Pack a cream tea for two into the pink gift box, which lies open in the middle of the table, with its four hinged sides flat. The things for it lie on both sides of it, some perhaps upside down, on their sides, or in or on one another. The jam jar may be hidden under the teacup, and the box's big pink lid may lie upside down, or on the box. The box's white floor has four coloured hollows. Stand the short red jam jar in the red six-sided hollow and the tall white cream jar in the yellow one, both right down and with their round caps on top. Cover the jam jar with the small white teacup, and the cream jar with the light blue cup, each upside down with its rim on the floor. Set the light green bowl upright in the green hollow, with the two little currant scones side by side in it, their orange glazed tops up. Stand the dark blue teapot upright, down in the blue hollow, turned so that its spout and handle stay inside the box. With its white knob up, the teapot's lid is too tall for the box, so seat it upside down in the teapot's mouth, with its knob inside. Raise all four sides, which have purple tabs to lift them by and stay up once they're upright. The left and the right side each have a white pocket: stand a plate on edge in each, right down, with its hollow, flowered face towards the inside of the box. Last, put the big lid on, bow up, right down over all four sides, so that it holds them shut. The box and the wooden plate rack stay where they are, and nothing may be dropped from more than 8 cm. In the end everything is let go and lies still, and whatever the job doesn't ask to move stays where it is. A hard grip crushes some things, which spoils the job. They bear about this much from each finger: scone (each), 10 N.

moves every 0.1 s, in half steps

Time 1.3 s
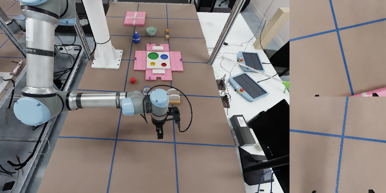C555 R522701333506600496508495400087 L530696739505600494475495403088

R494504517500500500470
R485506532500502500470
R465516576500502500470
R447524616502504502490
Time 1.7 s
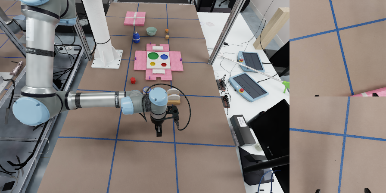C555 R520702336505600496507495400069 L530696739505600494475495403088

R428532654502506502481
R415536681502506502500
R406540696502508502500
R403540704502508502500
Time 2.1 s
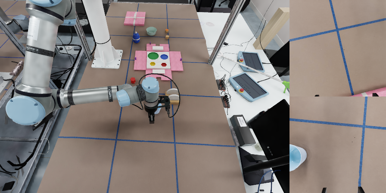C555 R511706356504600496505496400057 L530696739505600494475495403088

R401540708502508502500
R399540709502508502500
R400542711504508502500
R398542711504508502500
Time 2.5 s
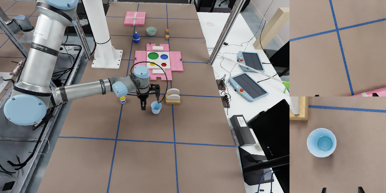C555 R500712381503600497501496400057 L530696739505600494475495403088

R398542711504508502500
R398542711504508502500
R398542711504508502500
R398542711504508504500
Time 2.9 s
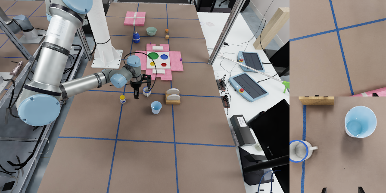C555 R488717406502600498498498400057 L530696739505600494475495403088

R398540713504508504500
R398540713502508504500
R398540711502508502500
R398540709502508502500
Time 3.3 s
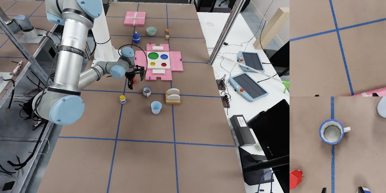C555 R476722431501600499495499400057 L530696739505600494475495403088

R406536690502508502500
R414532671502508502500
R433524635502506502500
R450518603
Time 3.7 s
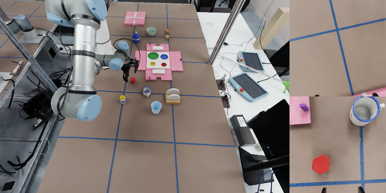C555 R466727452500600499492499400057 L530696739505600494475495403088

R468512567
R482506540
R490504521
R495502511
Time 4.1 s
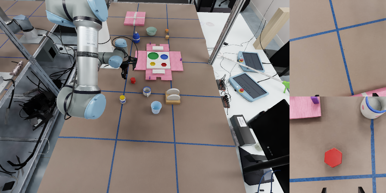C555 R463728458500600500491500400057 L530696739505600494475495403088

R496502504
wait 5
R516506502500502500500
R531514507500506500500
R562532514502510500500
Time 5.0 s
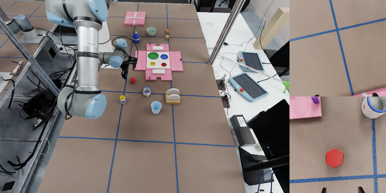C555 R464729459500600500490500401057 L530696739505600494475495403088

R588550520502514500500
R584564518502512500500
R572574515500510500500
R549576509500508500500
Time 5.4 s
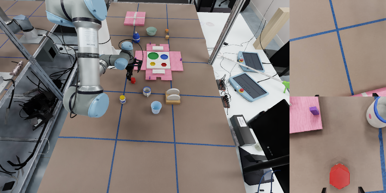C555 R473736461500600500485500401057 L530696739505600494475495403088

R529576505
R516564502
R508550501
R504534500
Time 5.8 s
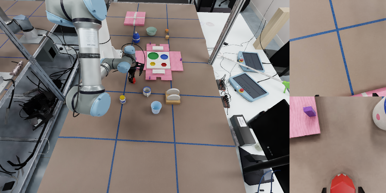C555 R476744461500600500483500401057 L530696739505600494475495403088

R502520500
R500510500
R500504500
R500502502500500500460
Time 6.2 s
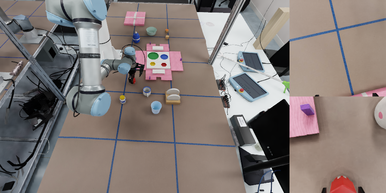C555 R476746461500600500483500401057 L530696739505600494475495403088

R500500502500500500460
R500500502500500500460
hold
R500500500500500500460
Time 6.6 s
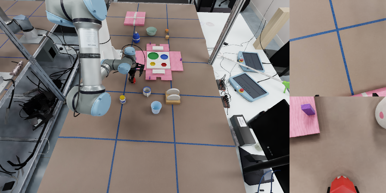C555 R476746462500600500483500401041 L530696739505600494475495403088

R500496498500500500460
R500496498500500500460
R500496498500500500460
R500496498
R500496498
hold
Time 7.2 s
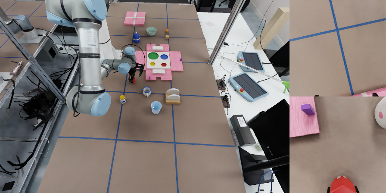C555 R476745462500600500483500401041 L530696739505600494475495403088

hold
hold
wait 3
R500486500 L498500482498502498475
R500472500 L494498462494502497475
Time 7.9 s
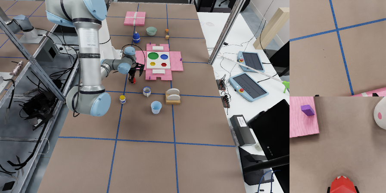C555 R476745461500600500483500401041 L530696739505600494475495403088

R509442509514506499490 L489496411485506491475
R516414517526512500490 L483494365479508488490
R531396533554524499490 L479492321470510485490
R545384548578534501490 L474490292466512481500
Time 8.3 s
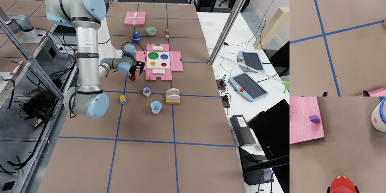C555 R478736463501599511478510403041 L529695725510599486472489405063

R556376559597538503490 L470490274464512479500
R564372564609540506490 L467488264462514480500
R568366564616536511490 L465488258460514480500
R571362566620530515490 L465486256460514480500
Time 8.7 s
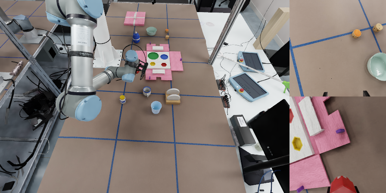C555 R485721472505586551463549421041 L526694697517594470466478409063

R573354565623516520490 L463486256460514480500
R575346569625506522490 L463486256460514480500
R579336573623490526490 L465486256460514478500
R583328574623476526490 L465486256458514478500
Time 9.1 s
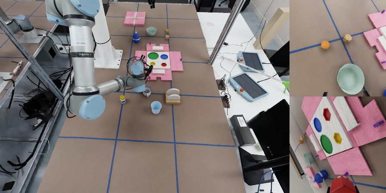C555 R494705481503553585454576454041 L522693669523586455458467415063

R581332571613464523490 L466484254458514478500
R577340567602458520490 L466484254458514478500
R563368552582458514490 L464482254458514480500
R550396539563464510490 L464482254458514480500
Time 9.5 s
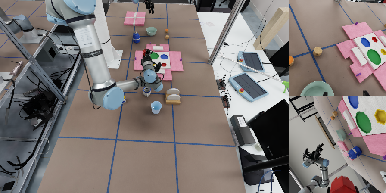C555 R503687489488514598452586482041 L518692639527575440450458425063

R531432525541474506490 L465482256460514480500
R517460514522484504490 L465484256460514478500
R509480507512492503490 L465484256460514478500
R504490504504496502490 L465484256460514478500
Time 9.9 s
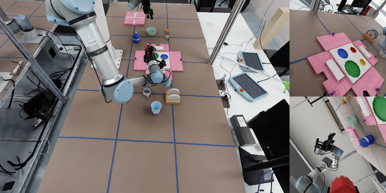C555 R506680491479501598451587489041 L515690610529562427441451435063

R504496502 L465484258460514478500
L467486260460514480500
L467486260460512480500
L467486260460512480500
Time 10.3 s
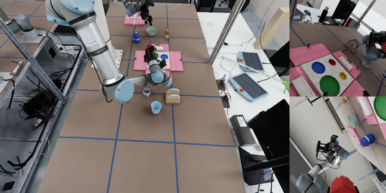C555 R506680492479500598451587489041 L511689581530546416433447448063

L465486260460512480500
L465486260460514478500
L465486260460514478500
L465486260462514478500
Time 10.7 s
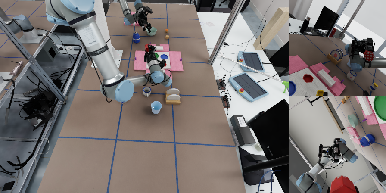C555 R507680492479500598451587489041 L507687552528528408425446461063

L467486260462514478500
L467486262462512480500
L469486282464512481500
L471486304468510483500
